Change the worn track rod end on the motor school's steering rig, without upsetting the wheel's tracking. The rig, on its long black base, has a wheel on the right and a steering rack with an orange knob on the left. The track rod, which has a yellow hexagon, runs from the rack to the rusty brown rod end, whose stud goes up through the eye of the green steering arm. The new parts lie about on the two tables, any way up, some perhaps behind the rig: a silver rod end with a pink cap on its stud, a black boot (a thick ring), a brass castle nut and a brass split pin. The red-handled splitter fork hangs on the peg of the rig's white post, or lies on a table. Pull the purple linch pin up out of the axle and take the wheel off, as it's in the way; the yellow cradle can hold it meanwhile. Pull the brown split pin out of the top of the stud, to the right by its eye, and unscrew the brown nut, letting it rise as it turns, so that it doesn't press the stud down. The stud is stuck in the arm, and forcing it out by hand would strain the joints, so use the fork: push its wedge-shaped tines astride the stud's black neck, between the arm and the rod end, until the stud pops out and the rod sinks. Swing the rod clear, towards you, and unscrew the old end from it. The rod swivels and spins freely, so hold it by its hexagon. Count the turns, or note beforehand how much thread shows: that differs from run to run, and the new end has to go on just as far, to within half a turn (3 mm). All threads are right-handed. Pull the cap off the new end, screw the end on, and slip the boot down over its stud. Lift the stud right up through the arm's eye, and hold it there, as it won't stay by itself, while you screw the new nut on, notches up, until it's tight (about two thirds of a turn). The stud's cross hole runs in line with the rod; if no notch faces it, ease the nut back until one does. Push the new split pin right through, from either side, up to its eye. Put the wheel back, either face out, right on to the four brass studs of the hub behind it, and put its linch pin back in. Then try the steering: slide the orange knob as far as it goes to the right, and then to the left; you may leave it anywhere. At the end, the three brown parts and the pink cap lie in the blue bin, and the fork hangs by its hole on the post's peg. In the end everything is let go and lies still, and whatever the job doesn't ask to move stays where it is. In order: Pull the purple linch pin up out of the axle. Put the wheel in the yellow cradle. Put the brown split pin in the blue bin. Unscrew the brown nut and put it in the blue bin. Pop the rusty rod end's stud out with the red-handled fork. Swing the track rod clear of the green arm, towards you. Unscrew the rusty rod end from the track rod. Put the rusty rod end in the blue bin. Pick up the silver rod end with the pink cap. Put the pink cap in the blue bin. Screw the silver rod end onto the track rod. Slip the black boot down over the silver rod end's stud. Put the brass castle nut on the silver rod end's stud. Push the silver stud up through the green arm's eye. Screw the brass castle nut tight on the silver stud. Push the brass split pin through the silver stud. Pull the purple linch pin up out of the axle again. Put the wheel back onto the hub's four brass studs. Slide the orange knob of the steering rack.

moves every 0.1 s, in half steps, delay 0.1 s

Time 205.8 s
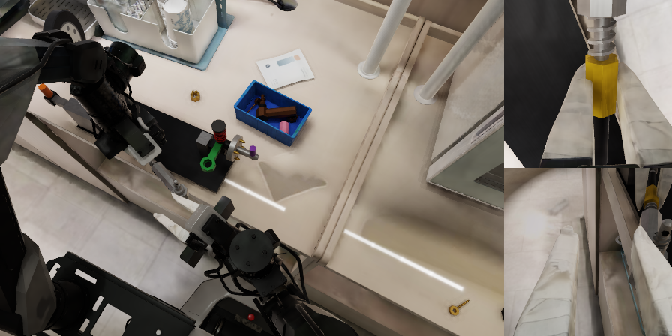C568 R464642290417516554555501584043 L448659322513599491429503429017

R622514476490508489537 L517518503522488516490
R621514470490506489522 L512520505522488518490
R618516467490506489507 L509514504515492512490
R620516471490506489500 L507508501510496506490
R617514470490506489500 L506504499503498501520
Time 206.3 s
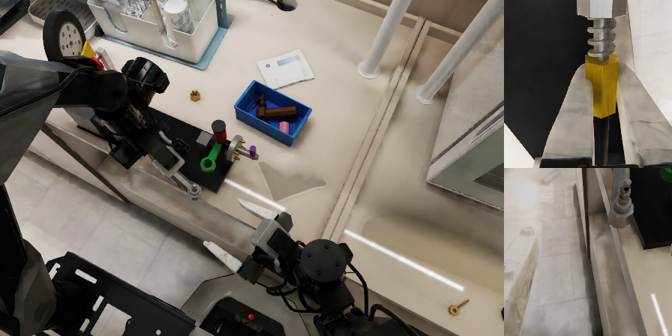C568 R493645284421527556558501581079 L449662324502600506436506423017

R620516471489506488500 L504504498501500502520
R619516469489506488500 L504496500500502500516
R620514471488508490500 L502490504
R617514470488508490500 L500460504
R617514470488508490500 L498436505
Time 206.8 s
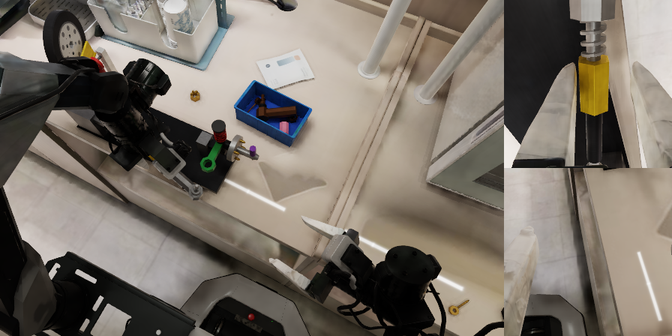C568 R521649277427539556561501579079 L449659322501600504436504423035

R618512472488508490500 L502444508
R619512473490508489500 L502468508
R618510476490508489500 L506490495490506489540
R618510476488508490500 L512498483477514476540
R618510476489508492500 L513500478468516464531
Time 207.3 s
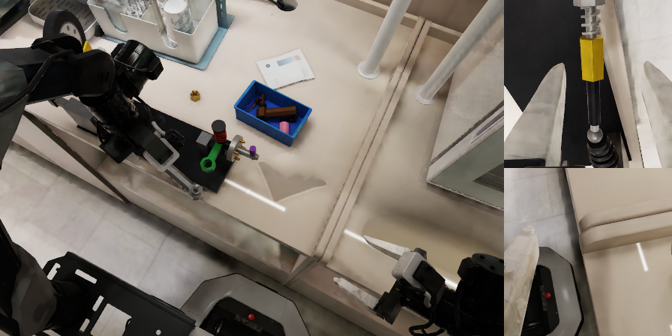C568 R548653269434552554564502577079 L452650319511599497432506427068

R618512476491508491500 L514500475463516458512
R619512473491508491500 L514500470465512453500
R619514473488510490500 L514502470467508449500
R620514475488510490500 L515502468473504447500
R620514475488508490500 L514504466476500445500
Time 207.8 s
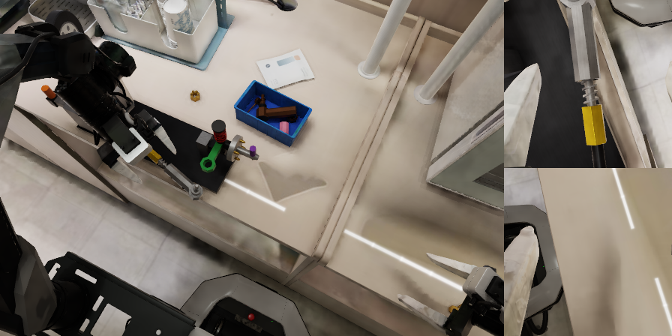C568 R576656262441562552567500574079 L458647311551580468428519433079

R619516473488508490500 L513504464480494443500
R619516473488508490500 L513504464484488441500
R619516473490508489500 L512504462489480443500
R621516472490506489500 L512504462492476444500
R621516472490506489500 L510506466496480457500
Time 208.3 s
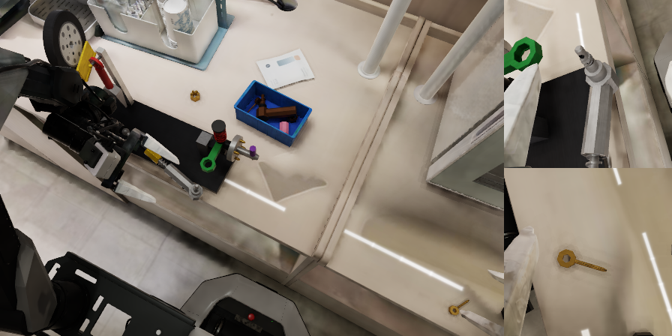C568 R604660255449571549570501571079 L463644303588537470454546424079

R621516472490506489500 L507510474496484471500
R597512480494506492500 L503508485499492485500
R573510485496506493500 L499510494
R538506492 L498508501
R514502497 L498508501
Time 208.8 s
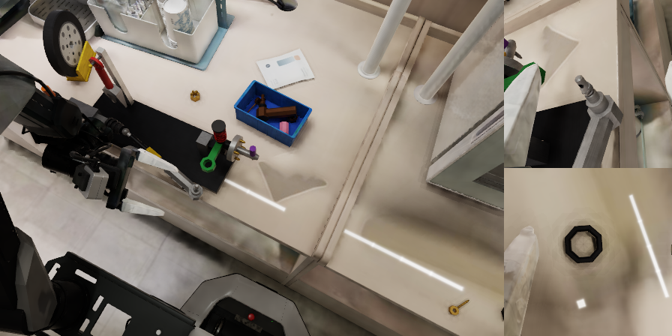C568 R625663250457577548574500568079 L464645299594525476466549420079

L498508501
L499508503
L498506501
hold
hold
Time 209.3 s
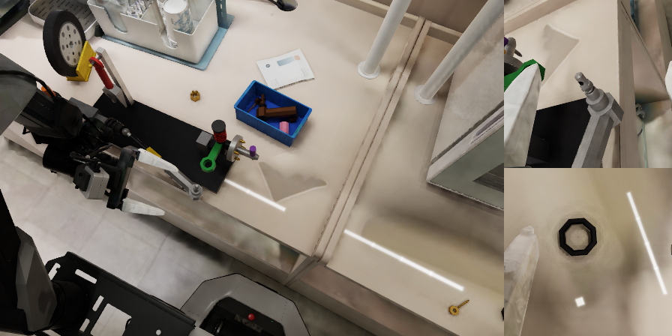C568 R625662249457577547574500568079 L464645299594525476467550420079

hold
hold
R494514492500496500472
R489526483500492500472
R483542480499492503483
R481548480497494504500
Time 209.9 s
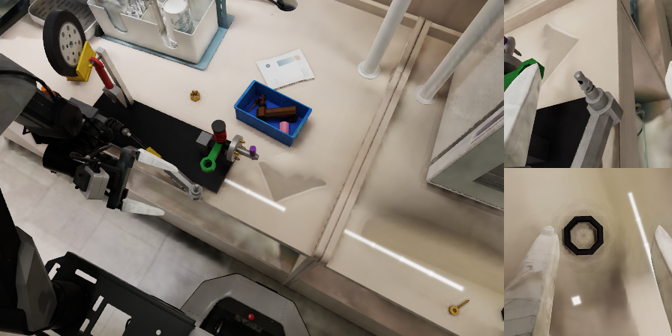C568 R623666248455577545570499572052 L463646299594525476466550420079

R482544491
R485536501
R489524505
R491518505
R495510503500500500460
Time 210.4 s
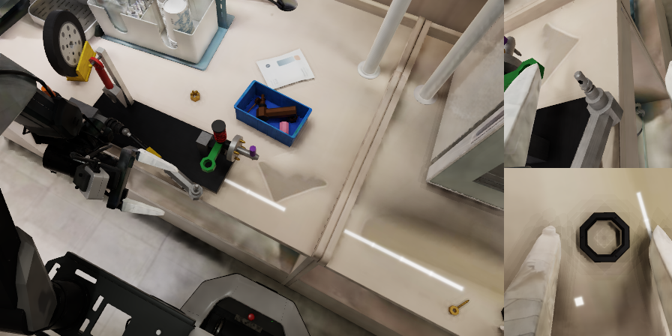C568 R620674247454577544569500572052 L463646299594525476466550420079

R498506501500500500460
R500506500500500500462
R500506500499500498470
R500508500499500498470
R502508499500500500470
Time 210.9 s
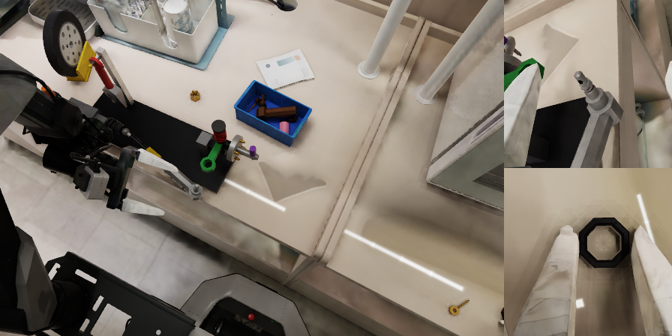C568 R620674247454577545569500572031 L463646299594525476466550420079

R500506500
R500506500
R500506500
R500506500
R500506500
R500506500
R500506500
R500506500
R500506500
R500506500
R500506500
R500506500
R500506500
R503490501
R504476503
R489456505497500499490
R476438510496500497490
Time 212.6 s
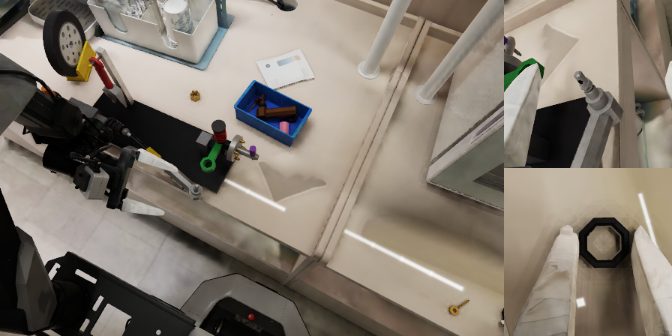C568 R620672247453577543569502572031 L463646299594525476466550420079

R438444525490500494490
R409462533484500490490
R385474538484498490490
R383474539486500489490
R385476538489502488490
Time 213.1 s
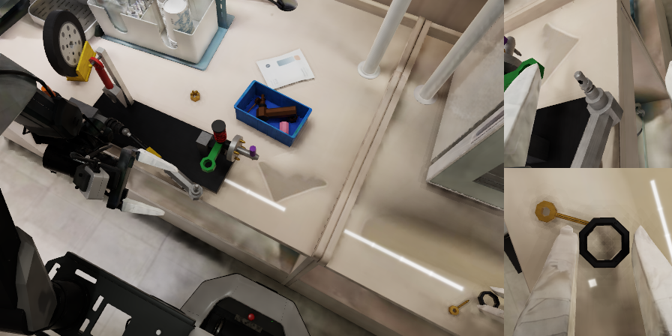C568 R600665256460586533572506569031 L463646299594525476466550420079

R386476540491502487490
R385476538494502488490
R386476540496504488490
R386478540501504488490
R386478540503506487490
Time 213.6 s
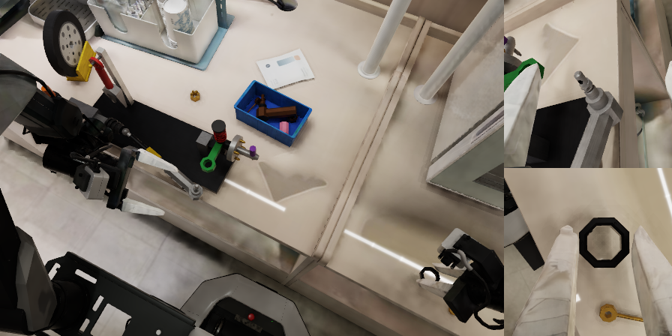C568 R574662267473592529577503564031 L463646299594525476466550420079

R384476541504506491490
R384474541507506492490
R387476542508508494490
R385478543512508496490
R384478545513508500490
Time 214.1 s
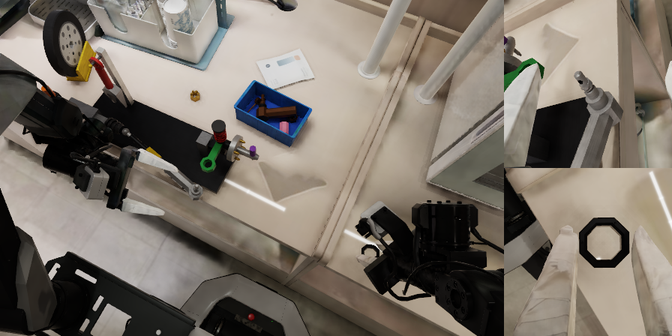C568 R548659277483592535583494555030 L463646299594525476466550420079

R385480543513508500490
R385478543515508503490
R383478544517510507490
R383478544517510512490
R385478543517508512490
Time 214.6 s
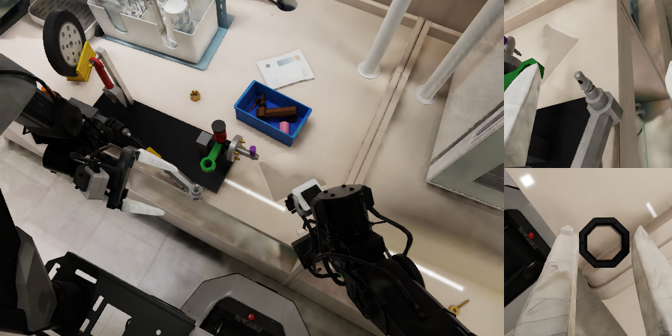C568 R521656288485587548589491544030 L463646299594525476466550420079

R385478543517508516490
R383476544516510519490
R385476543516510523490
R383476544517508525490
R386476545516506528490
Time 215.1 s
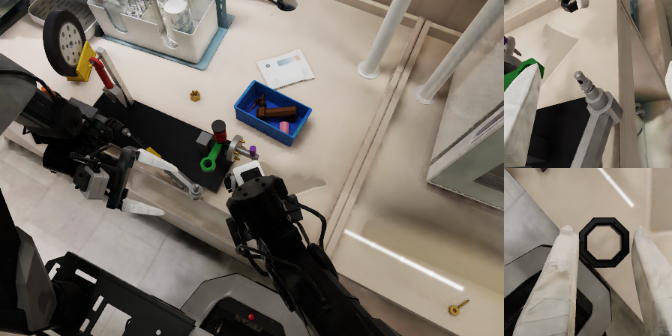C568 R495653299478576561594500534030 L463646299594525476466550420079

R385476543514506531490
R408478535511506526490
R429480527508504521490
R463482515505500513490
R485484505503500505490
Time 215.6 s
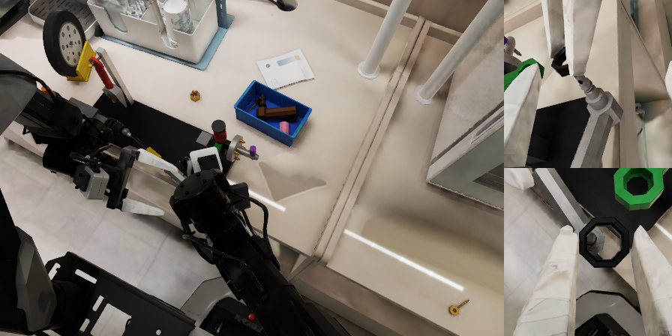C568 R475651306467566568594515531031 L463646299594525476466550420079

R497486499
R500486500
R502488499
R502488499
R499490498
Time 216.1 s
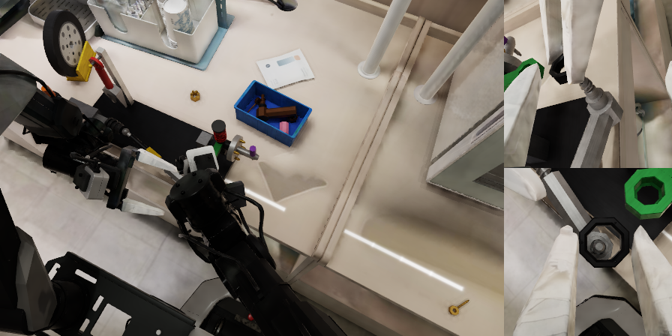C568 R475651306468566568594515531031 L463646299594525476466550420079

R500490500
R500494500
hold
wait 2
R499506498499498503490
R498514496
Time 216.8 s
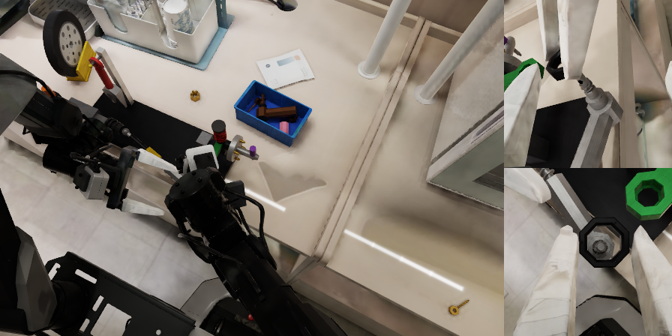C568 R474649306466565568593516532031 L463646299594525476466550420079

R496524497
R494534496498500501490
R493540499
R496546500
R496536500
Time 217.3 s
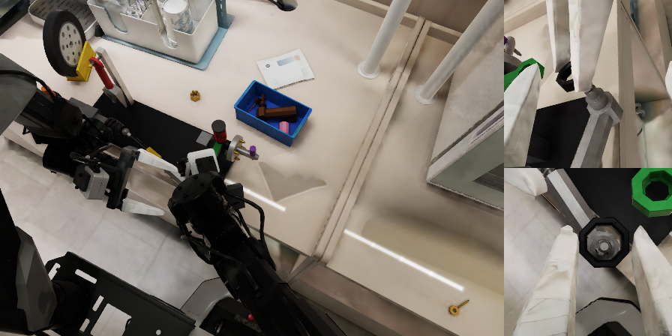C568 R473655307465565568593518531031 L463646299594525476466550420079

R496526500
R497514499
R499508498
R499506498
R500506500
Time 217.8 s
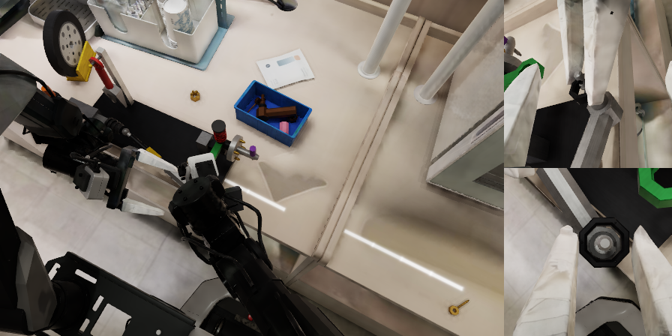C568 R473658307465565567593518531031 L463646299594525476466550420079

R500504500
R502504499
R502504499
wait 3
R498502501
hold
R496506502
R496510500
R496514500
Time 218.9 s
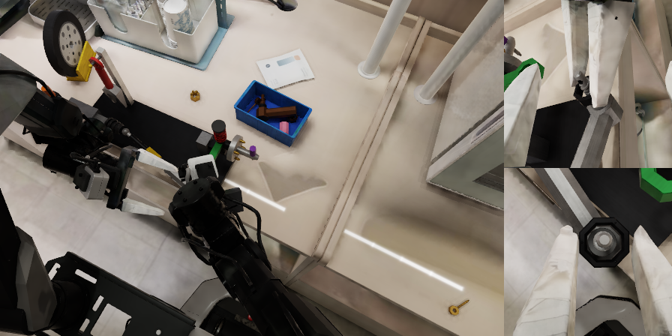C568 R473660307465566567593517531031 L463646299594525476466550420079

R497518499
R498516501
R497516499
R496514497
R496508497
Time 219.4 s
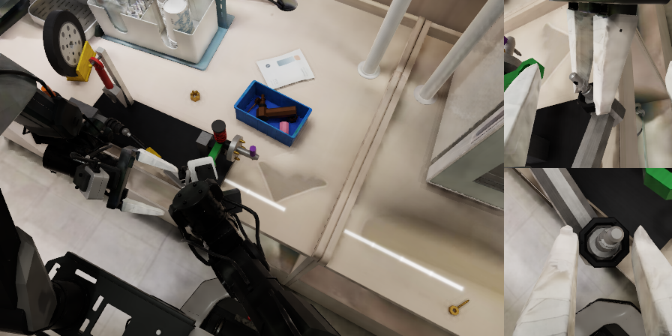C568 R472662307466565568594517531031 L463646299594525476466550420079

hold
hold
R500500500497500499514 L504472516494502510500
R500500500499500498512 L506442533486502521500
R500498500500500500511 L510434569484500535500
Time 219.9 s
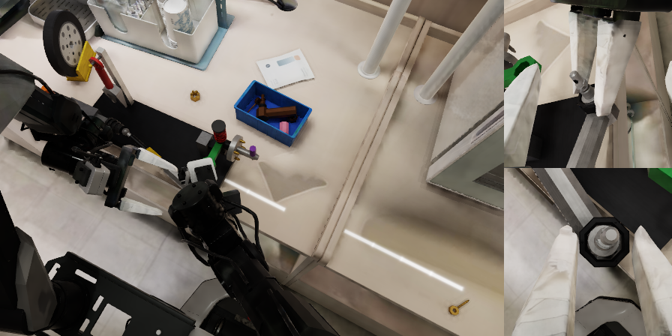C568 R472662307466566567594517531041 L463642302592530474463540416079

R500496500 L511448588480500548500
R506474504 L515466600482494552500
R513456504 L516480602482486554500
R518434504 L515494600486480552500
R519420506 L516500597488474551500
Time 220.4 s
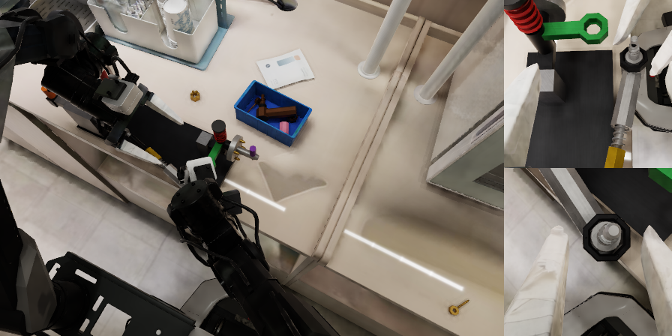C568 R473658306465567566593518532042 L465635324572563472462502407079

R516440505 L515510596490466547500
R509464504 L517516595496464545500
R502510490514500506506 L516522593500458540500
R497542477529502512506 L518528592501454538500
R504576460540504518500 L516534588505450531500
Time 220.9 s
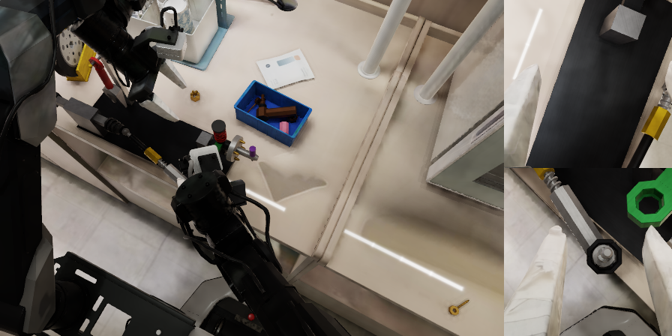C568 R474650307462554575593520532047 L467640346549587489502487401079

R501594450545504522500 L516542588507448528500
R504588455545504522500 L515558582512446523500
R505584457544504520500 L515570582514446518500
R506560468529502512500 L511578553508458512500
R505538479511502504500 L509576536505472506500
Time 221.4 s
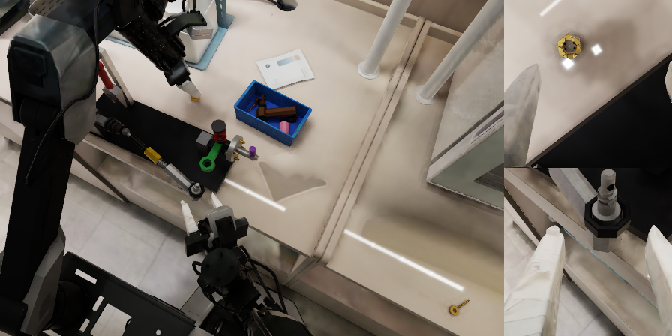C568 R474666299458524587590523537047 L469653367531594517548500412079

R504506495 L504550512502488504500
R500486504 L503520501
R500490504
R502496504 L503494501
R502496504 L503496501
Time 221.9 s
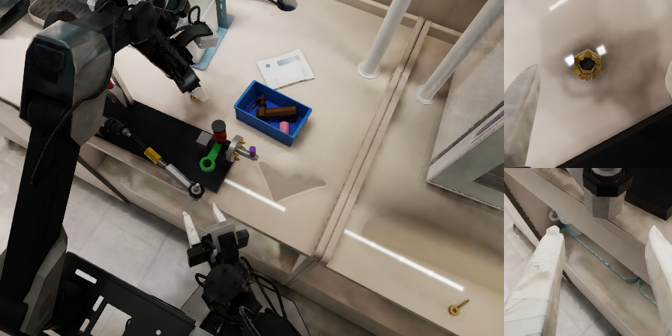C568 R474667297458523588590523537047 L469660368528594518553500415079

R501496502
hold
hold
hold
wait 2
L492510502500500500462
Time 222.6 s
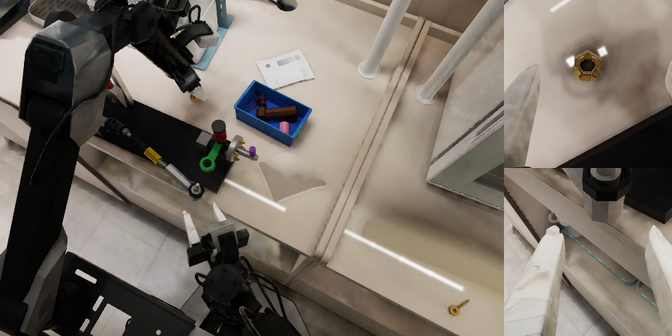C568 R474667297458523588590523537047 L469660368528594518553501415079

L486522503499502498462
L480540501497504499475
L479552502497504499494
L489548501
L498544496
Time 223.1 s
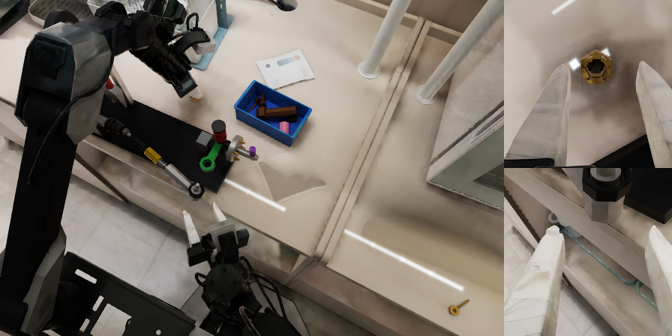C568 R474667297458523588590523537047 L467668369529594518551501414042

L503530496
L502520499
L500512500500500500460
L500506500500500500460
L499504498498500501472
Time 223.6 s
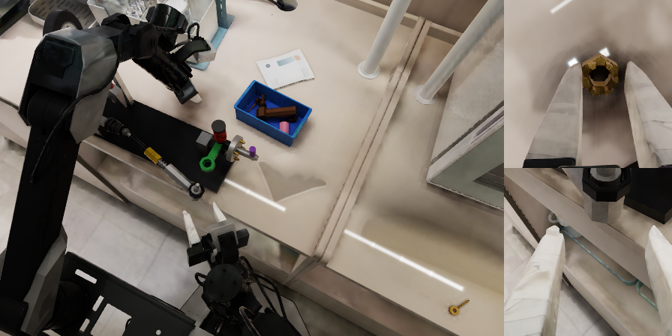C568 R474667297458523588590523537047 L467672369529594518551501414021

L501502497497500499479
L501504497497500499479
L499504498500500500479
hold
hold
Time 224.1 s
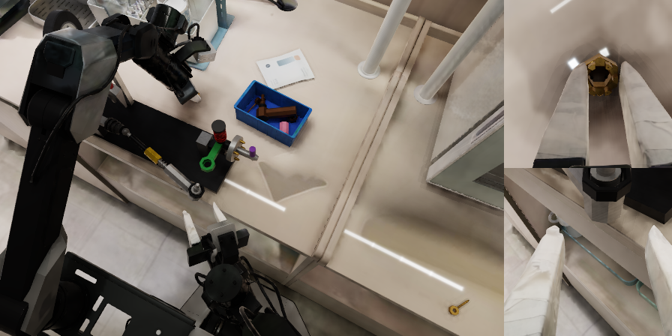C568 R474667297458523588590523537047 L467672369529594518551501414021

hold
hold
L501486502
L501474502
L498454501
L496440500
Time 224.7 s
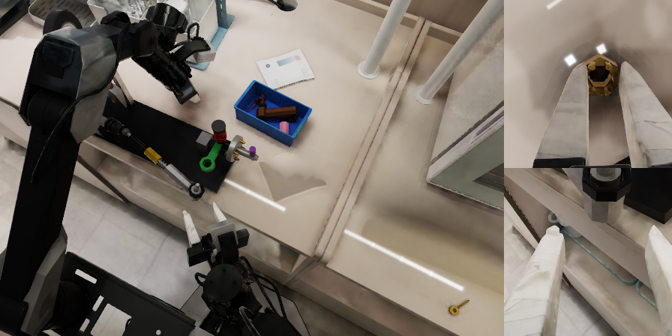C568 R474667297458523588590523537047 L467670368528595515551499414021

L479452468
L467474436
L454494405
L448500398
L456498413
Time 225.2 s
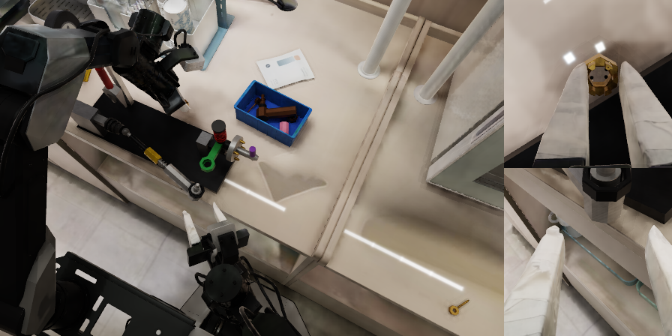C568 R474667297458523588590523537047 L460665353529594517551500414021

L463496427
L480496461
L491494487
L500492504
L500494504
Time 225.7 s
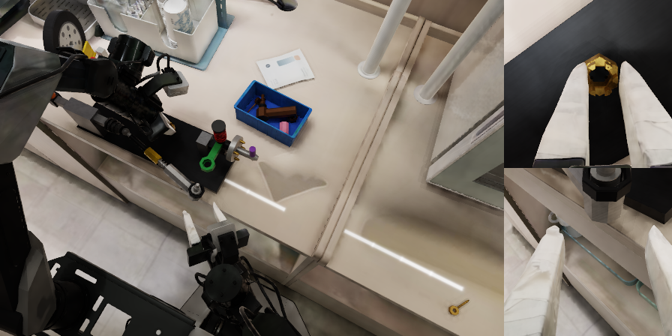C568 R474667297458523588590523537047 L455665343528595516551499414021

L500496504
L500496504
L499496503
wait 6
L500506500
L500512500
L499520498
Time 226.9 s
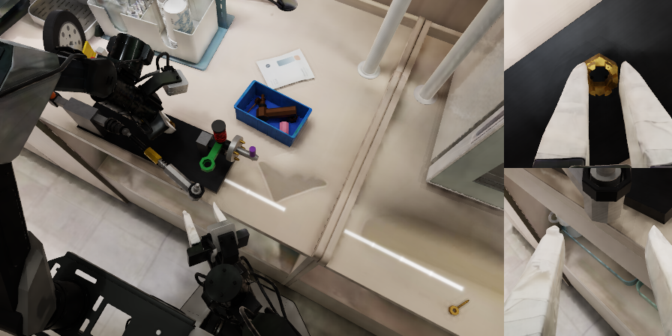C568 R474667297458523588590523537047 L456664344529594518551501414021

L498526496500500500490
L498524496
L498518496
L499508498499500498514
L499506498499500498513
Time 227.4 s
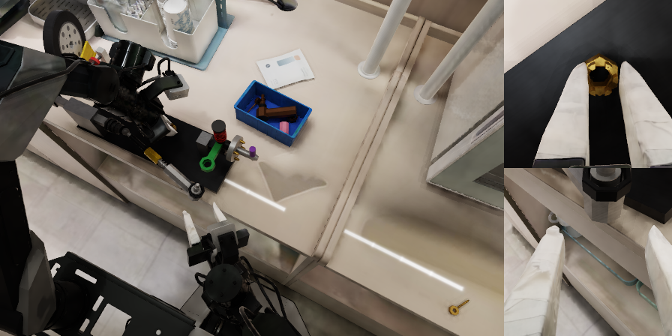C568 R474667297458523588590523537047 L456668344530594519551501414022

L498504496498500501511
L498504496
L499504498
L501504497
L502502499
L504500498
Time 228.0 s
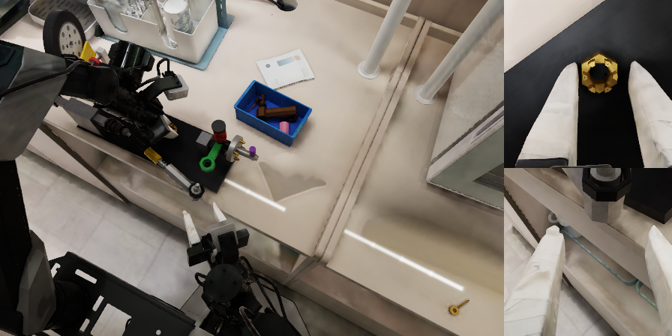C568 R474667297458523588590523537047 L455668344530594518551500414033

L503500501495500512500
L501500502489500522500
L505500502485500523500
L505500502485500523500
L504502503486500525500
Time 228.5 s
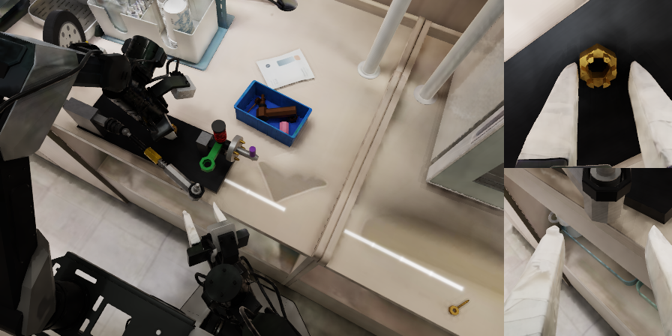C568 R474667297458523588590523537047 L454669343514599508551500414033

L505500504486500525500
L506502504489500519500
L506500504493500513500
L503500501496500506467
L504500503499500503467
